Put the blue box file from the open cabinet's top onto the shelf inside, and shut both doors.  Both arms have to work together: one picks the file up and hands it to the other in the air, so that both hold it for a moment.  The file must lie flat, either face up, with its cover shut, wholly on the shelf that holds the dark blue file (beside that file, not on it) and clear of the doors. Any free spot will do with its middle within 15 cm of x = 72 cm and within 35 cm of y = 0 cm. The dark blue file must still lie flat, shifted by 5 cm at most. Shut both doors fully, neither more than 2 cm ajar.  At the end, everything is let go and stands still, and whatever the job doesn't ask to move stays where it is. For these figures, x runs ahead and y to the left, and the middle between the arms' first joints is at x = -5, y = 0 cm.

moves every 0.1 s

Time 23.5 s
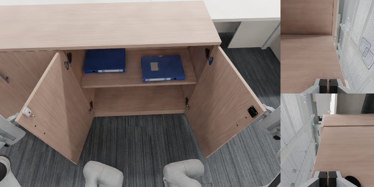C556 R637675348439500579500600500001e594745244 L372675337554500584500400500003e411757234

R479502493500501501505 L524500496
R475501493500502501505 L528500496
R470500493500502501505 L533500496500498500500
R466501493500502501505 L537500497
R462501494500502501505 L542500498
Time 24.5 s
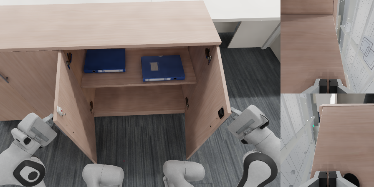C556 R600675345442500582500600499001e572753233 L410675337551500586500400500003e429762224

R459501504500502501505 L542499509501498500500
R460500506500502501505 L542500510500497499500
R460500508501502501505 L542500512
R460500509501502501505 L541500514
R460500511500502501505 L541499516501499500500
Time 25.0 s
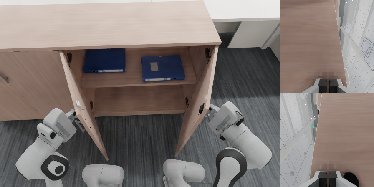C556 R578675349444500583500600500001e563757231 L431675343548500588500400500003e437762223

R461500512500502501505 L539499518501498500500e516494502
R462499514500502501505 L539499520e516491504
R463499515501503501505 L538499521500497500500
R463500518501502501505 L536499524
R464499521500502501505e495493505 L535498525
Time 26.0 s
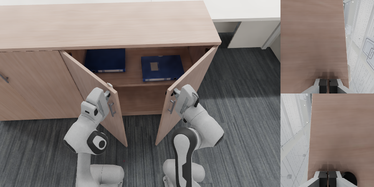C556 R542676372447501585500600499001e555748238 L466676369545501589500400501003e445746232

R472498530501499500505 L526497533501502500500
R474497532501499500505 L525497534
R475496532501499501505 L524497535
R478496533500499501505 L521497536501501500500
R478497534501500501505 L520497537
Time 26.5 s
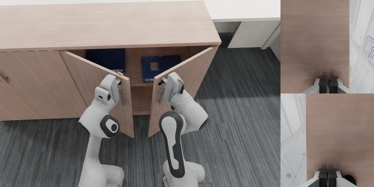C556 R529676389445501584500600499001e555737249 L478676387546501589500400501004e444733245

R480497535501500500505 L518497537
R481497536501500500505 L518497537501502500500
R483496537500499500505 L516497538
R485495537501499501505e505478534 L514497539
R487496538501499501505e506480536 L511496539
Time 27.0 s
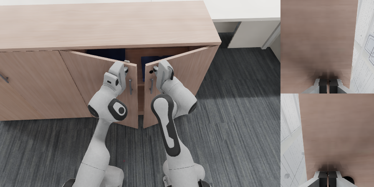C556 R520676409444501583500600499001e556726265 L486676407548501588501400501004e443722263

R488496538501500501505 L510496539501502500500
R489497536501500500505 L508496537
R490496535501500500505 L506496535
R492496531501499501505 L505496532
R494496530501499501505 L506496529
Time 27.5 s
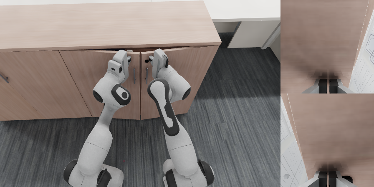C556 R515676427442501582499600499001e557719282 L488676426549501587501400501004e444717281

R495496525501500500505 L505496525501502499500
R496496521500500500505 L505496521
R497497515500500500505 L503497515
R498497512501500500505 L503497511
R500497506501501500505 L503497505
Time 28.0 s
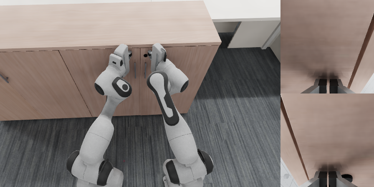C556 R514676436442500581500600499001e558717291 L489676435550500587500400500004e445715290

R500497502500501501505 L503497501
R500497499500500500505 L503497501
R500498499500500500505 L503497501
R501498499500500500505 L503497501
R501498499501501500505 L503497501
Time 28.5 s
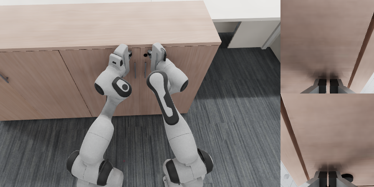C556 R514676436442500581499600499001e558717292 L489676435550500587500400500005e445715290

R501498499501501500505 L503497501
R500498499500500500505 L503497501
R500498499500500500505 L503497501
R500498499500500500505 L503497501
R501498499500501500505 L503497501
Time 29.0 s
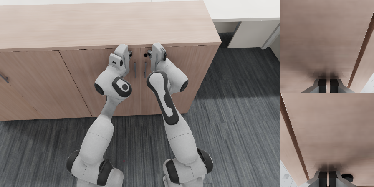C556 R514676436442501581500600499001e558717292 L489676435550500587500400500005e445715290

R501498499500501500505 L503497501
R501498499500501500505 L503497501
R500498499501500501505 L503497501
R500498499501500500505 L503497501
R509498487501500500514 L496497488500501500511
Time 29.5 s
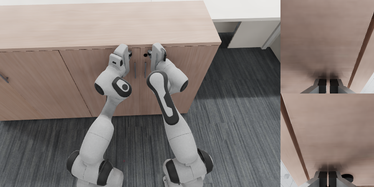C556 R514676436442500581500600500004e558717290 L489676435550500587500400500007e444716288

R519498475500500500514 L488497475500501500511
R529498460500500500540 L479498457500500500540
R531499455500500500540 L477500449500500500540
R525501464500500501540 L483501460500501501540
R518501473500500501530 L488501472500501501529
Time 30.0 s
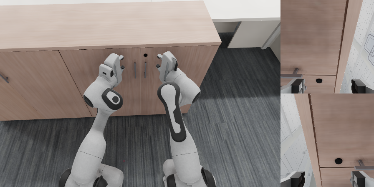C556 R526675419442500582499600500066e558721274 L478675416550500586500400500068e440719272

R508500489500500500516 L495500489500500500515
R503499496500500500507 L501500495500500500505
L504499499
L503498499
R501498499 L502498499
R501498499 L502498499
L502498499
L502498499
L502498499
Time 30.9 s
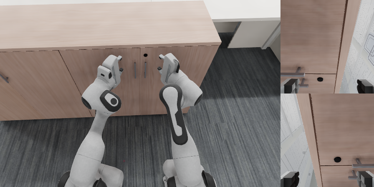C556 R527675417442500581499600500077e558722271 L477675415550500586500400500078e439720269

L502498499
L502499500
hold
hold
hold
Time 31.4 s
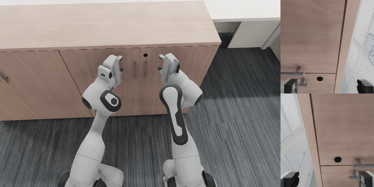C556 R528675417442500582499600500077e559722271 L478675415551500586500400500078e439720270

hold
hold
hold
hold
hold
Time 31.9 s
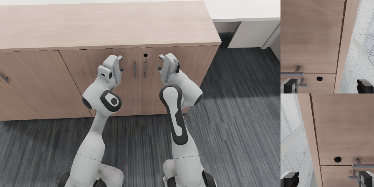C556 R528675417442500582499600500077e559722271 L478675415551500586500400500078e439720270

hold
hold
hold
hold
hold
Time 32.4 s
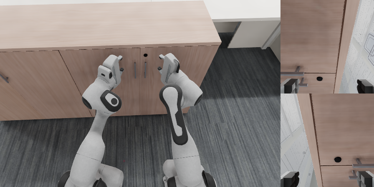C556 R528675417442500582499600500077e559722271 L478675415551500586500400500078e439720270

done
